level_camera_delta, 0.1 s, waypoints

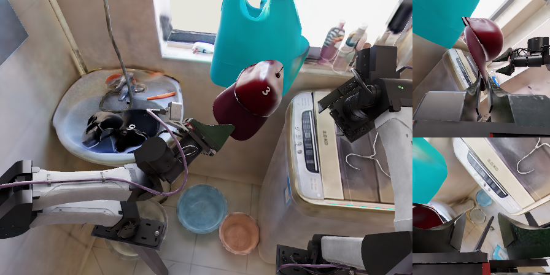R 323 522 440, 22 79 57, 56 37 -74, 68. L 50 517 413, 67 -24 71, 35 -74 -58, 12. Camera 1288, 0 80 59, 100 0 0

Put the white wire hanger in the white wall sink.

R526519504492518489497 L493468493488512490488
